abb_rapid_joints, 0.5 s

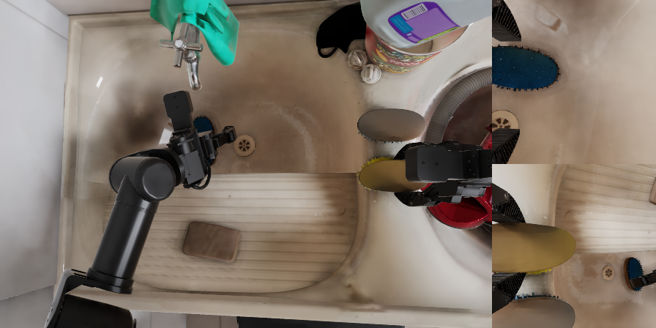R joints -32 -60 50 -125 -10 46 57, 353 -148 28, 0 47 -88, 100 0 -1, 55. L joints -19 27 -24 -77 71 50 43, 466 271 -166, 36 7 -93, 21 -98 1, 100. Camera 294 5 857, 10 16 -98, 1 -99 -16
T_ROB_R: MoveAbsJ [-31.6,-59.8,50.0,-124.6,-10.1,45.8,57.0], vmax, fine, tool0;
T_ROB_R: g_MoveTo 54.9;
T_ROB_L: MoveAbsJ [-18.8,27.3,-24.4,-76.7,70.8,49.5,43.1], vmax, fine, tool0;
T_ROB_L: g_MoveTo 100.0;

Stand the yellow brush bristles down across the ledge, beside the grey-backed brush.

T_ROB_R: MoveAbsJ [-31.3,-59.4,50.5,-123.6,-9.6,45.0,56.6], vmax, fine, tool0;
T_ROB_R: g_MoveTo 34.9;
T_ROB_L: MoveAbsJ [-25.9,25.4,-27.2,-68.0,69.7,55.1,43.9], vmax, fine, tool0;
